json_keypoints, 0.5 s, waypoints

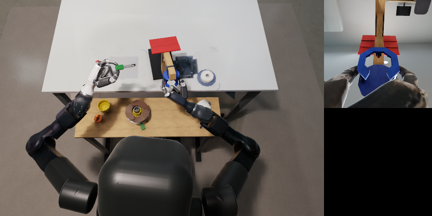R 489 -62 248, 96 20 20, -20 98 -2, 57, tips -1 78 171, 6 150 175, -6 102 117, -26 105 118, -44 107 116. L 465 151 360, 22 -96 18, 84 28 47, 16, tips -6 85 180, -5 127 183, 9 98 122, 27 101 123, 45 104 119. Camera 12 -37 1085, 37 1 -93, 4 -100 0
{"right": {"points": [373.7, -85.3, 223.8, 496.5, -99.5, 248.7, 481.3, -23.9, 247.0], "thumb": [-0.5, 78.3, 170.5], "index": [6.2, 150.5, 175.2], "middle": [-6.4, 102.4, 117.5], "ring": [-26.0, 104.9, 117.7], "little": [-44.1, 107.3, 116.1]}, "left": {"points": [439.3, 266.2, 338.0, 480.3, 156.0, 368.1, 449.9, 146.0, 351.0], "thumb": [-6.3, 84.9, 180.2], "index": [-4.6, 126.7, 183.0], "middle": [9.4, 98.2, 121.7], "ring": [26.6, 101.1, 123.5], "little": [44.6, 104.2, 119.4]}}

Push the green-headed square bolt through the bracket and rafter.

{"right": {"points": [373.6, -85.2, 223.7, 491.9, -77.3, 248.2, 485.6, -46.0, 247.5], "thumb": [-0.5, 77.9, 170.6], "index": [6.2, 150.2, 175.2], "ring": [-26.0, 104.9, 117.6]}, "left": {"points": [441.6, 255.8, 298.4, 480.4, 149.8, 340.2, 461.9, 143.3, 336.1], "index": [-4.6, 126.6, 183.0]}}
